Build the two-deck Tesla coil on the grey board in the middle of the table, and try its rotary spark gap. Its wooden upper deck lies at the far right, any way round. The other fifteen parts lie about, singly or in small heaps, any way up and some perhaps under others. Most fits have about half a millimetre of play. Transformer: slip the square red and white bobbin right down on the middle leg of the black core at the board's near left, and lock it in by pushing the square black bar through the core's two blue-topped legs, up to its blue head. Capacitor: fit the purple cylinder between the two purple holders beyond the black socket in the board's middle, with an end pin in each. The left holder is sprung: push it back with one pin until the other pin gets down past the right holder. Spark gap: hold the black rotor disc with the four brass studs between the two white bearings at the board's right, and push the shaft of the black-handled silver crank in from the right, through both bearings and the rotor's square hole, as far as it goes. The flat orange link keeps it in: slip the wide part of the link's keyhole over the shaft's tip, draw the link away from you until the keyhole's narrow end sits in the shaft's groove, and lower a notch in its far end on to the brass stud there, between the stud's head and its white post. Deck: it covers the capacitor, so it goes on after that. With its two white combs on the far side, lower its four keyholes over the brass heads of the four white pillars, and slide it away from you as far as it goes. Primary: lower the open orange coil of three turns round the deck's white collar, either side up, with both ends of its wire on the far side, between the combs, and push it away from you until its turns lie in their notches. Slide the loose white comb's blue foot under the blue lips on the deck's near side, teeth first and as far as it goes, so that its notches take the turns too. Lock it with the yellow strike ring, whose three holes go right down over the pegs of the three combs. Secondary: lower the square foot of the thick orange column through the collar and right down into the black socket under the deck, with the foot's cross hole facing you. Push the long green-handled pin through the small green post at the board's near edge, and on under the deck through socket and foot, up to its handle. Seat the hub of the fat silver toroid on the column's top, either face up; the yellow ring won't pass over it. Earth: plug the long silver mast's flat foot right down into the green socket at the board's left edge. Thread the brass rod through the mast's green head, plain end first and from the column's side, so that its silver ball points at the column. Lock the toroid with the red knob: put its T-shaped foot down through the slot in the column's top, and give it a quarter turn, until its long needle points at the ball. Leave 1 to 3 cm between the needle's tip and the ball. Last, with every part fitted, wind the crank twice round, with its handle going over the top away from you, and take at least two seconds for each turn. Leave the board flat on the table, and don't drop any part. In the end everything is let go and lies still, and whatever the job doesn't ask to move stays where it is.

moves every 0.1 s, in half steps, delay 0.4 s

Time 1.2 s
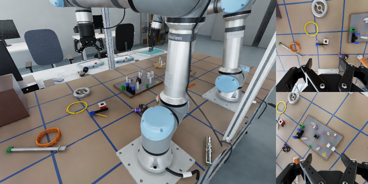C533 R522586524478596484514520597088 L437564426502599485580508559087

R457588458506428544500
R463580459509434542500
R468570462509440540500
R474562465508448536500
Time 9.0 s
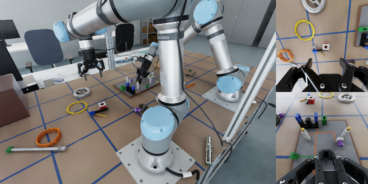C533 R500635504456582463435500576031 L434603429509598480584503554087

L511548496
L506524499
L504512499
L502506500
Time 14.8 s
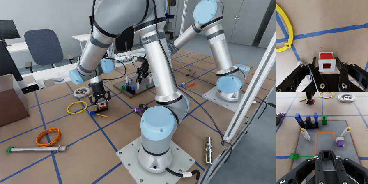C533 R500635504456582463435500576031 L440644423513597477587500550051

L502498500500500500460
hold
hold
hold
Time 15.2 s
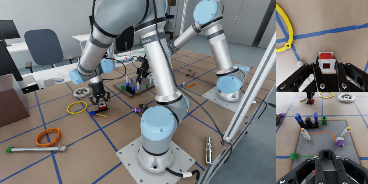C533 R500635504456582463435500576031 L440644423513597477587500550044

hold
L500486502
L500474502
L500472502
L498464502
L498460502
L498456502
L498458502
L498468502
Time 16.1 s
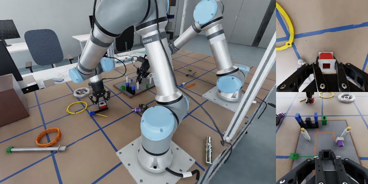C533 R500635504456582463435500576031 L441642423513596477587500550044

L498480502
L498488502
L498494502
L498496502
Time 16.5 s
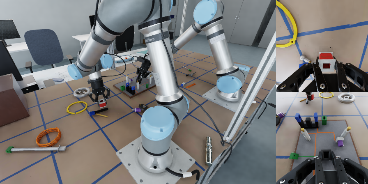C533 R500635504456582463435500576031 L441637423513596477587500550044

hold
hold
hold
hold
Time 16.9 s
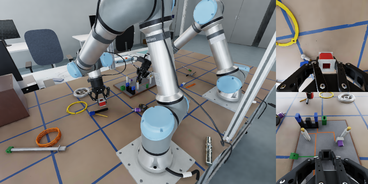C533 R500635504456582463435500576031 L441636423513596477587500550044

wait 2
L506498511
L525486543500496500490
L555470589502490500490
L595452635502486500490
L637434673502480500490
L674418694500476500490
L645434653500480500490
L664430648498480498490
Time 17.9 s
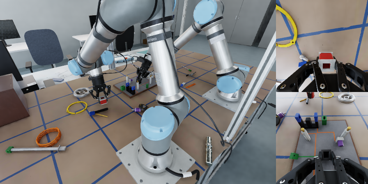C533 R500635504456582463435500576031 L444633430513597478586500552044

L671430633498482498490
L671432619498482498490
L646442594498486498490
L603460561498490498490
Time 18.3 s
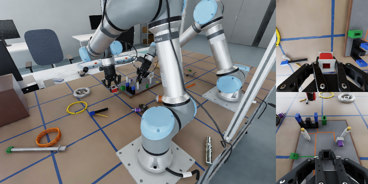C533 R500635504456582463435500576031 L462624451514597480581500559044

L563478536498494498490
L533490518
L517498509
L508500503
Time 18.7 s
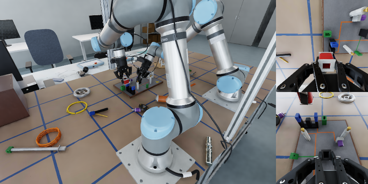C533 R500635504456582463435500576031 L481616465517597481576500564044

L504502501
hold
hold
hold
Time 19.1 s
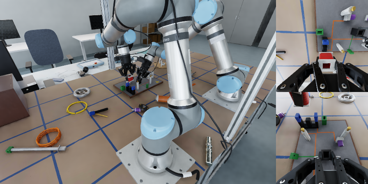C533 R500635504456582463435500576031 L485614467517597481576499565044

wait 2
L500512500
L500524500
L500536500
L500536500
L500540500
L500542500
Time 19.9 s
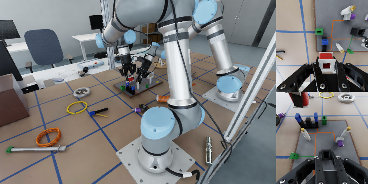C533 R500635504456582463435500576031 L485615467518596480576500566044

L500546500
L500544500
L500544500
L500536500
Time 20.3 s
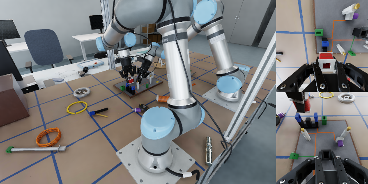C533 R500635504456582463435500576031 L485620467518596480576500566044

L500528500
L500522500
L500518500
L500516500
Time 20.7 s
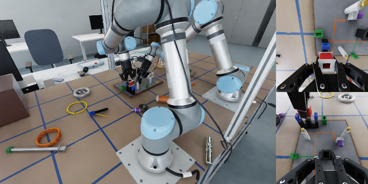C533 R500635504456582463435500576031 L485625467518596480576500566044

L500514500
L500512500
L500510500
L500510500
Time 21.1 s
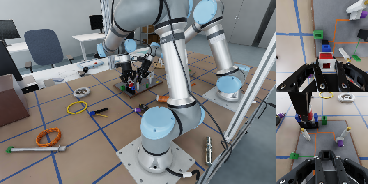C533 R500635504456582463435500576031 L485628467518596480576500566044

L500510500
L500514500
L500518500
L500520500
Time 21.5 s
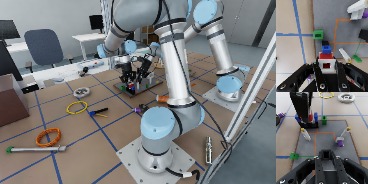C533 R500635504456582463435500576031 L485629467518596480576500566044

L500518500
L500518500
L500516500
L500516500
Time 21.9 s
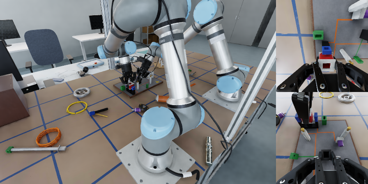C533 R500635504456582463435500576031 L485631467518596480576500566044

L500516500
L500514500
L500514500
L500512500
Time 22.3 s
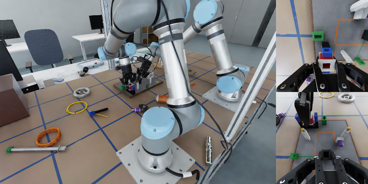C533 R500635504456582463435500576031 L485633467518596480576500566044

L500512500
L500510500
L500510500
L500510500
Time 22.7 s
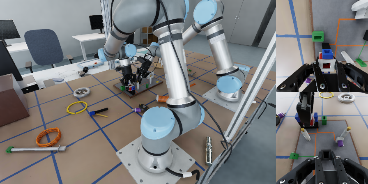C533 R500635504456582463435500576031 L485635467518596480576500566044

L500510500
L500510500
L500508500
L500508500
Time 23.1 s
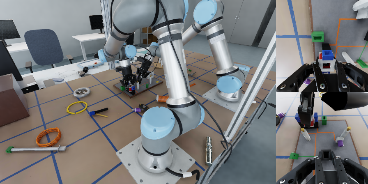C533 R500635504456582463435500576031 L485636467518596480576500566044

L500508500
L500506500
L500506500
L500508500
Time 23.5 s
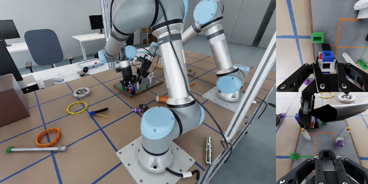C533 R500635504456582463435500576031 L485637467518596480576500566044

L500506500
L500504500
hold
hold
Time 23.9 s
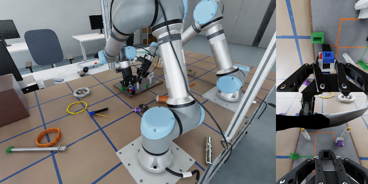C533 R500635504456582463435500576031 L485638467518596480576500566044

hold
L500502500500500502514
L500500500500500502514
L500500500500500502514
L500500500500500500514
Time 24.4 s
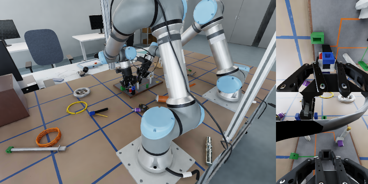C533 R500635504456582463435500576031 L485638467518596480576500566044

L500500500500500500514
hold
hold
hold
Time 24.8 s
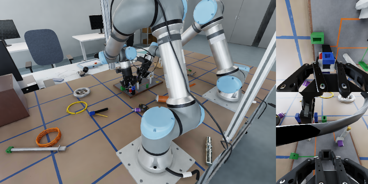C533 R500635504456582463435500576031 L485638467517597480576500565058

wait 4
L498488502
L495476505
L493466507
L490456510
L490452510
L492450509
L492448509
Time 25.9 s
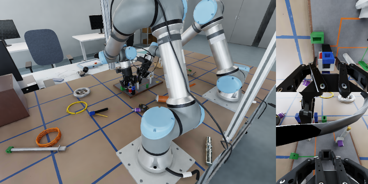C533 R500635504456582463435500576031 L485637467517596480576500565058

L492446509
L492446509
L493446507
L495458505
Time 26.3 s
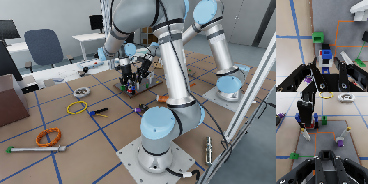C533 R500635504456582463435500576031 L484632468517596480576500565058

L495470503
L497482504
L497488504
L498494502
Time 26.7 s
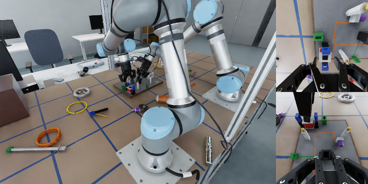C533 R500635504456582463435500576031 L484626469517596480576500565058

hold
hold
hold
hold
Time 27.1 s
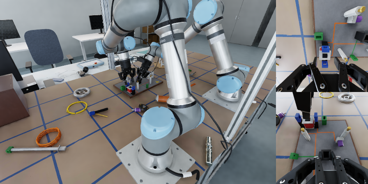C533 R500635504456582463435500576031 L483624470517596480576500565057

hold
L502492488502504500500
L506466458509518504500
L511434417517536507500
L517410375526556511500
L524402346530568516500
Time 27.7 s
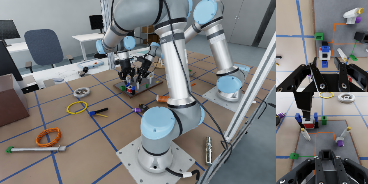C533 R500635504456582463435500576031 L483623470517597480576500565057

L529412341528568515500
L527436365522558514500
L522460404514540511500
L515478442509524508500
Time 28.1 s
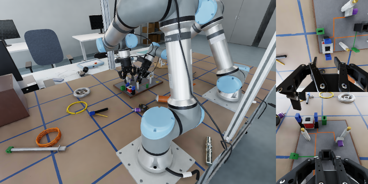C533 R500635504456582463435500576031 L484615459511598486585498552057

L508490469505512505500
L505496485502506502500
L501498492
hold
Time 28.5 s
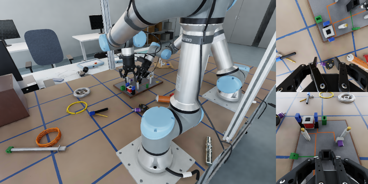C533 R500635504456582463435500576031 L487607444503600493595499532057

hold
hold
L498502500
L492506501502504500500
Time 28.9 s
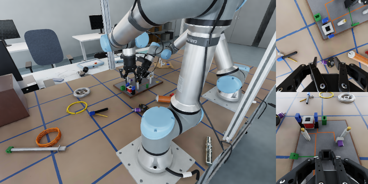C533 R500635504456582463435500576031 L488607442502600494596500529057

L480512500504510503500
L465522500505516505500
L450530497507524507500
L436538494508530512500
L425544490510536514500
L413548484509542518500
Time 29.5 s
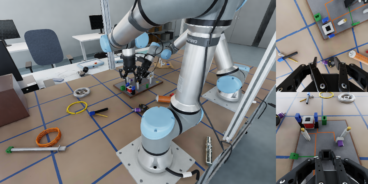C533 R500635504456582463435500576031 L487608442501600495596500527057

L404550478509548520500
L398552471508552524500
L393552462506554525500
L391552454503556529500
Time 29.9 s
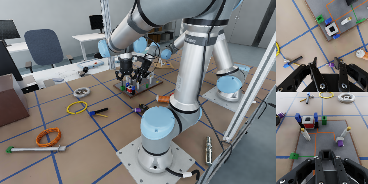C533 R500635504456582463435500576031 L479612441496600498599504514057

L390548445501558531500
L391546437498560534500
L397540430494560535500
L402536423489558537500
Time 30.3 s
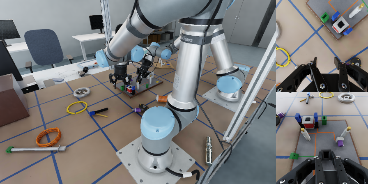C533 R500635504456582463435500576031 L466618437486599504599514492057

L409530418487556536500
L416524414483554538500
L424518413481552535500
L433514412477548535500
